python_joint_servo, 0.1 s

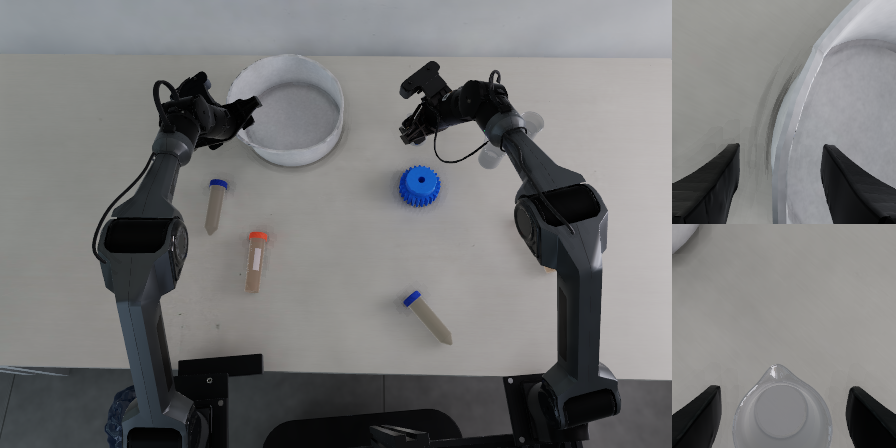R joints 9 137 -108 22 41 -41, 555 -155 63, 41 30 -86, 60 -80 0, 73. L joints -6 136 -110 -14 41 -21, 568 213 65, 43 -20 -88, 32 -88 36, 50. Camera 4 37 959, 35 -1 -94, -7 -100 -2
right.servo_j([0.165, 2.383, -1.892, 0.392, 0.721, -0.719])
right.gripper.move(0.073)
left.servo_j([-0.099, 2.382, -1.919, -0.239, 0.721, -0.365])
left.gripper.move(0.050)

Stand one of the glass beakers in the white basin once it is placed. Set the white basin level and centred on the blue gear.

right.gripper.move(0.043)
left.gripper.move(0.010)
